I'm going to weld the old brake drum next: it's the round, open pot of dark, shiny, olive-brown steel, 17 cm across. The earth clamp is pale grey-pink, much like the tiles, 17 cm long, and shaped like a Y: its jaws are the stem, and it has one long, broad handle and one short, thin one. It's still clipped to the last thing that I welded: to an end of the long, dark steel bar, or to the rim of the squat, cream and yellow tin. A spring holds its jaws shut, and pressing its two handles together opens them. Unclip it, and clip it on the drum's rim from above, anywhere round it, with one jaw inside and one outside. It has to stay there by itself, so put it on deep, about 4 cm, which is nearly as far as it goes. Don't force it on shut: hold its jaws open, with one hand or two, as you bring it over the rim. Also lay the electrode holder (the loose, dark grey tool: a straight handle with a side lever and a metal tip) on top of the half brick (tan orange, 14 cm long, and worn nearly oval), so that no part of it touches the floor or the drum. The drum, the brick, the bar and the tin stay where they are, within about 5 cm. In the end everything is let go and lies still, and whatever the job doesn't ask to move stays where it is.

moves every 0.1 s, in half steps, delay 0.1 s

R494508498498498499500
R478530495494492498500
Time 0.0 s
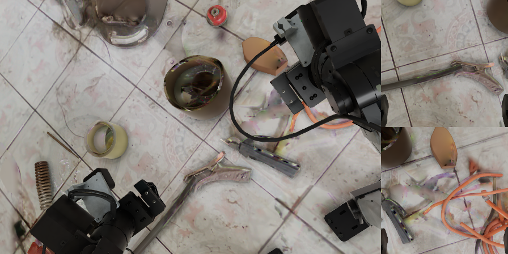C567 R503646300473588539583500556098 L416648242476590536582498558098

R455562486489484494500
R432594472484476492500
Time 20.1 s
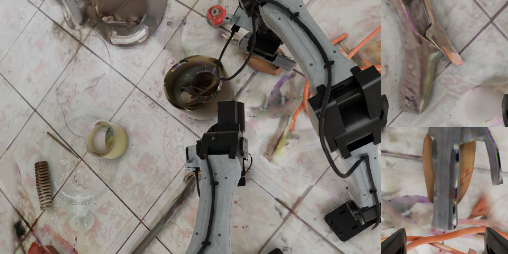C567 R485689333492600504550501587066 L451704267470595501488495599098

L492510478491494508500
L494510476489496507500
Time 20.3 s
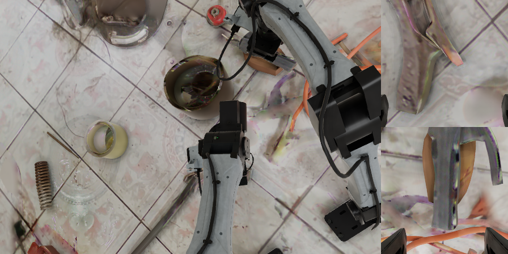C567 R485689333492600504550501587066 L451704267470595501487495599098

L494510476489498507500
L494510476489498507500
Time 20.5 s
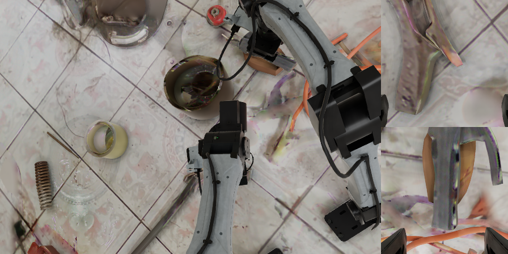C567 R485689333492600504550501587066 L451704266469595500486495599098

L495508478491498505500
L498504483492500504500
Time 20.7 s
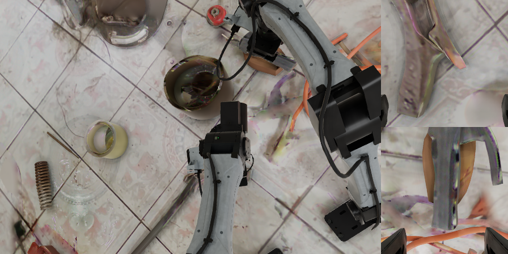C567 R485689333492600504550501587066 L450705265468595499486496599098

L499502486493500502500
L499500492
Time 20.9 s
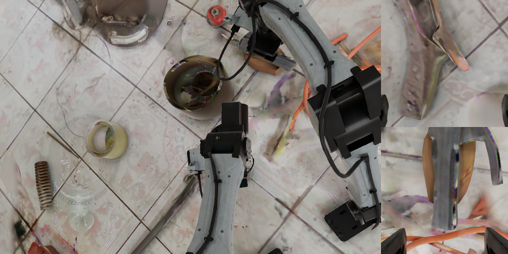C567 R485689333492600504550501587066 L450705265467594498486497599098

L499500494
hold
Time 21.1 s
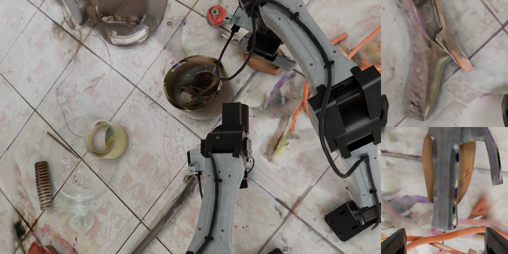C567 R485689333492600504550501587066 L450705264467594496486499599098

hold
hold
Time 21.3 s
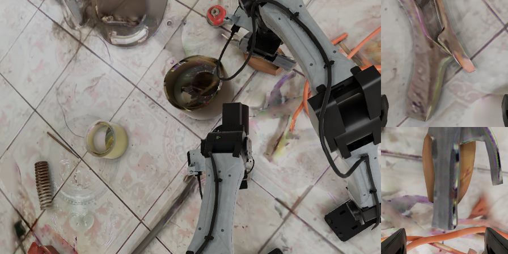C567 R485689333492600504550501587066 L450705264467594496486499599098

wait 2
L496514502
L492526501
L484546500
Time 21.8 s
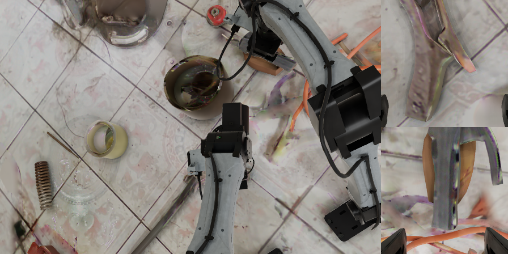C567 R485689333492600504550501587066 L450707263467594495486500599098

L481554505
L477550509
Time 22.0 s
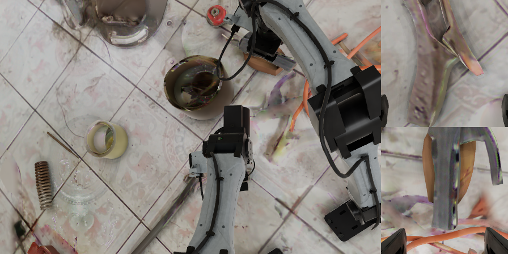C567 R485689333492600504550501587066 L449711261467594493485502599098

L482532516506500499500
L485526518508502499500
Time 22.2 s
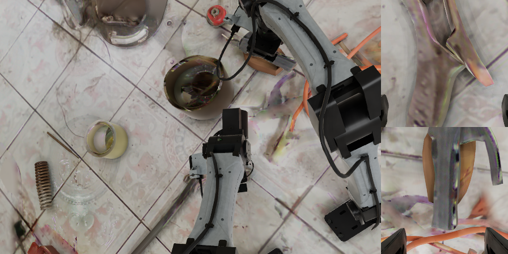C567 R485689333492600504550501587066 L448714261467594493485502599098

L487524515508502499500
L485526511506502499500
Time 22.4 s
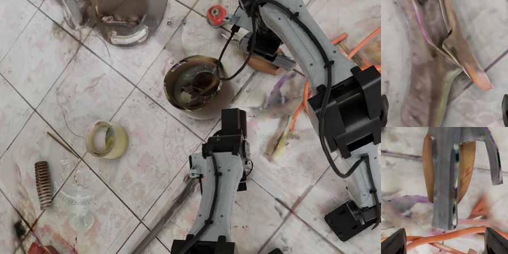C567 R485689333492600504550501587066 L447716262467594494485501599098

L485524508
L487522510
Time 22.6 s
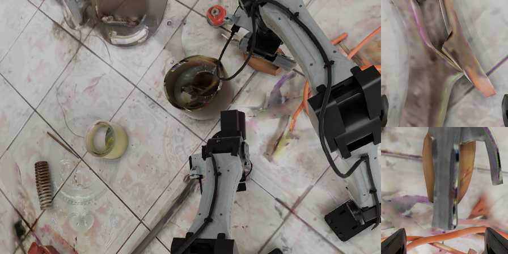C567 R485689333492600504550501587066 L447718262467594494484501599098

L488520508
L488520508
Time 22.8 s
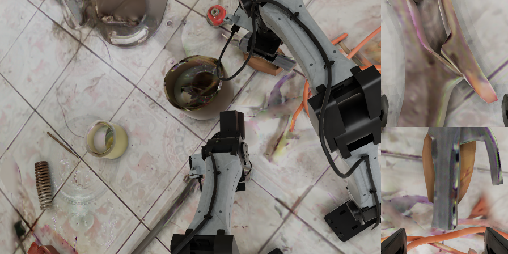C567 R485689333492600504550501587066 L446719262467594494485501599098

L488518508
L491512508
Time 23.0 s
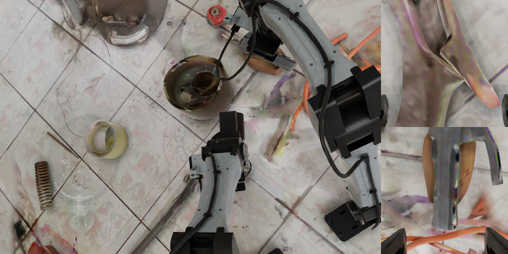C567 R485689333492600504550501587066 L446720262467594494485501599098

L492508509
L494504508
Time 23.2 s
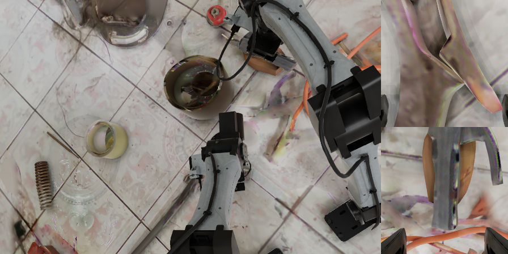C567 R485689333492600504550501587066 L446721262467594495485500599098

L492504506
L493504505
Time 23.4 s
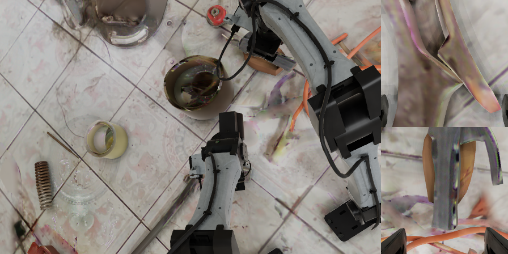C567 R485689333492600504550501587066 L446721262467594495485500599098

L493504505
L495504503
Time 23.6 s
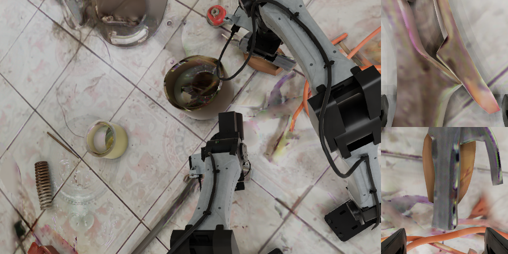C567 R485689333492600504550501587066 L445721262467594495485500599098

L497502503
hold
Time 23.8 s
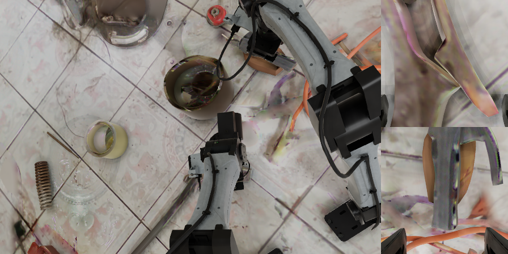C567 R485689333492600504550501587066 L445721263467594496485499599098

hold
hold
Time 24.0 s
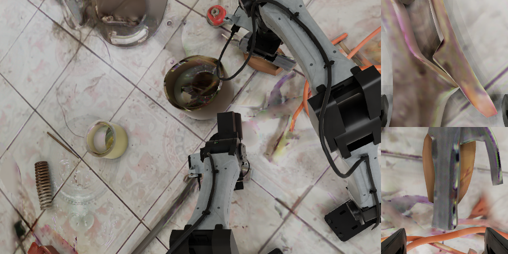C567 R485689333492600504550501587066 L445721263467594496486499599098

hold
L500500500500500500460
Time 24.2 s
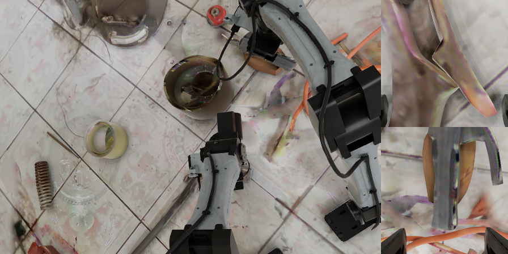C567 R485689333492600504550501587066 L445721263467594496486499599091

L500500500500500500460
L500500500500500500460
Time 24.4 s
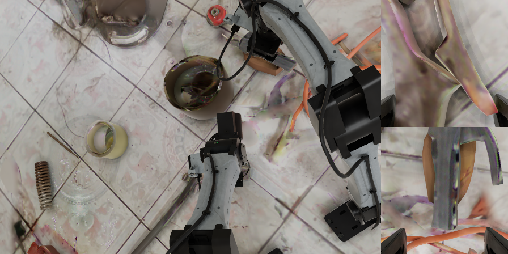C567 R485689333492600504550501587066 L445721263467594496486499599081

L500500500500500500460
L500500500500498500460
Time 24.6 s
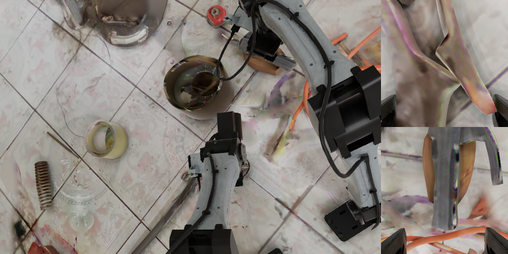C567 R485689333492600504550501587066 L445721263467594496486499599081

L500500500500498500460
hold
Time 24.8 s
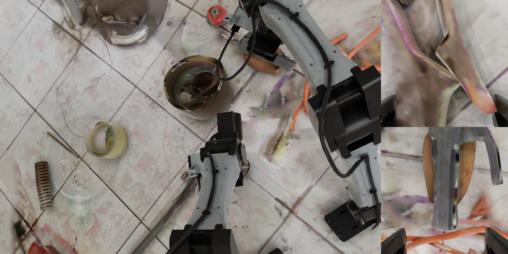C567 R485689333492600504550501587066 L445721263467594496486499599081

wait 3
L508496509
L516492518
L525468529
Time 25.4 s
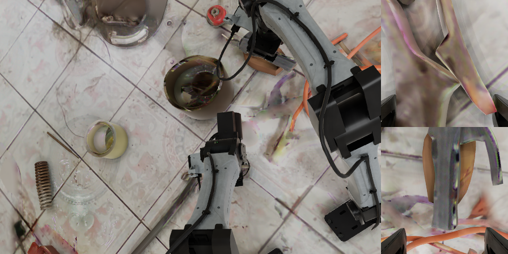C567 R485689333492600504550501587066 L445721263467594495485499599081

L533444538
L533410535505502497490
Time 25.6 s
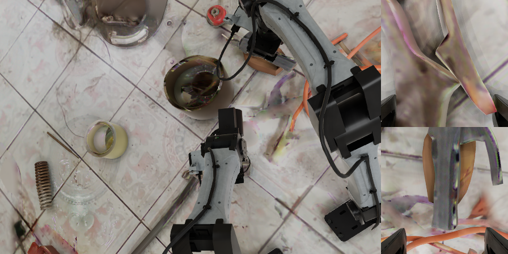C567 R485689333492600504550501587066 L448718268468595496485499599081

L525386529507502495490
L514376514513502487490
